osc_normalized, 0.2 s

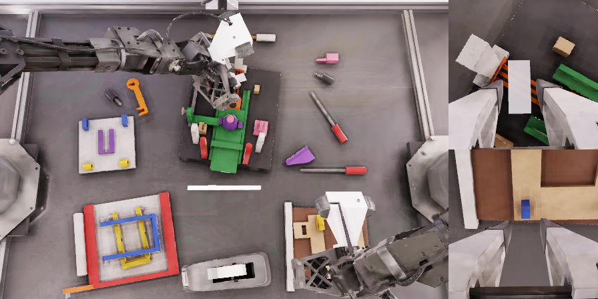R -166 -179 69, 0 3 -100, 3 -100 -3, 24. L 228 -21 43, 22 -54 -82, -93 -37 0, 27. Camera -161 14 798, 30 -2 -96, -1 -100 1

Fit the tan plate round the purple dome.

[0.005, 0.001, -0.072, 0.005, -0.002, -0.001, 0.23, 0.000, 0.000, 0.000, 0.000, 0.000, 0.000, 0.13]
